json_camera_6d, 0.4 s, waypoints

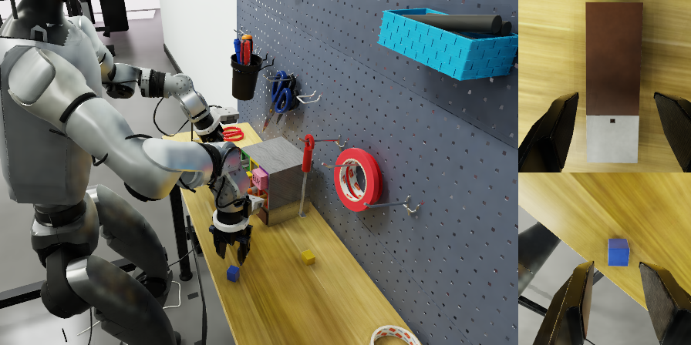R -51 161 768, -1 82 57, 91 25 -35, 35. L -100 -56 1092, 36 66 66, 48 48 -74, 61. Camera 605, 0 -84 -55
{"right": {"position": [-0.051, 0.161, 0.768], "rotation": [0.425, -0.510, 0.748, 0.905, 0.247, -0.345], "gripper": 0.035}, "left": {"position": [-0.100, -0.056, 1.092], "rotation": [0.803, -0.579, 0.143, 0.477, 0.480, -0.736], "gripper": 0.061}}

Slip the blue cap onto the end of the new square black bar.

{"right": {"position": [-0.050, 0.167, 0.761], "rotation": [0.436, -0.483, 0.759, 0.900, 0.249, -0.358], "gripper": 0.035}, "left": {"position": [-0.100, -0.056, 1.093], "rotation": [0.803, -0.578, 0.146, 0.479, 0.480, -0.735], "gripper": 0.060}}
